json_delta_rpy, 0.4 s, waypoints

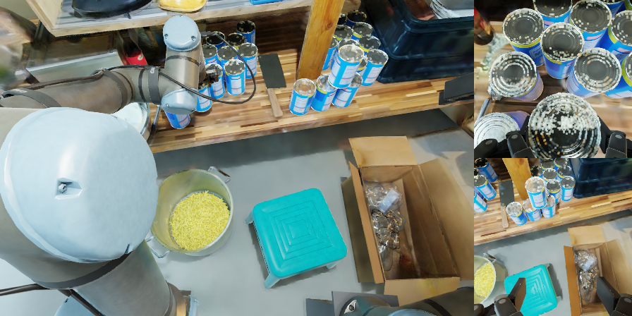R 376 -359 415, 45 1 -89, -2 -100 -2, 87. L 657 185 131, 39 10 -91, 26 -97 1, 75. Camera 80 -4 763, 45 6 -89, 6 -100 -4

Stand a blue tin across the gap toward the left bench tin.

{"left": {"position": {"x": -14.2, "y": -3.3, "z": 25.1}, "rotation": {"roll": 0.1, "pitch": -0.1, "yaw": 0.0}, "grip": 0.60}}
